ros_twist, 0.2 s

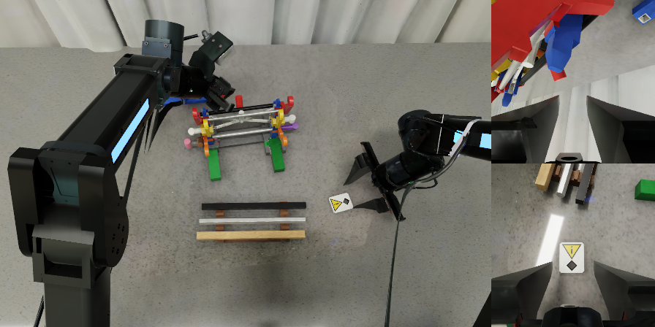R 342 -215 48, -9 51 -86, 98 18 0, 51. L 563 38 160, 35 -61 -71, 79 60 -12, 27. Camera 148 36 761, 37 -4 -93, -9 -100 0

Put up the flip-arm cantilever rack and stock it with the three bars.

right_twist: {linear: {x: 0.000, y: 0.000, z: 0.000}, angular: {x: 0.00, y: 0.00, z: 0.00}}
right_gripper: {position: 0.051}
left_twist: {linear: {x: 0.114, y: 0.062, z: -0.027}, angular: {x: 0.13, y: 0.10, z: 0.60}}
left_gripper: {position: 0.028}
